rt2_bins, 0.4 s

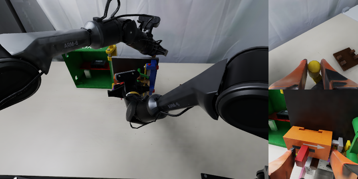R 391 24 122, 92 22 -31, 23 -97 -3, 59. L 466 -98 243, 63 -53 -57, -65 -76 -1, 20. Camera -14 -12 481, 72 0 -70, 0 -100 0

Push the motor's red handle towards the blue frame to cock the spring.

0 126 133 129 127 128 129 65 128 128 128 128 128 128 255
